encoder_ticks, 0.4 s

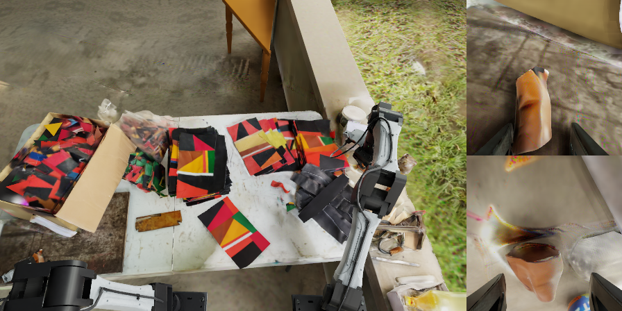R joints -19 150 147 -82 11 -57, 479 -427 61, 2 -20 -98, 61 -77 17, 59. L joints 97 116 53 4 59 54, 93 629 29, 82 38 -44, 42 -91 2, 40. Camera -122 45 970, 56 1 -83, 2 -100 0
1831,3754,3719,1115,2170,1395,59,3156,3371,2651,2096,2722,2661,40

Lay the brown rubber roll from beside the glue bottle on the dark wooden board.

1834,3757,3669,1161,2173,1380,60,3165,3322,2671,2022,2724,2673,40
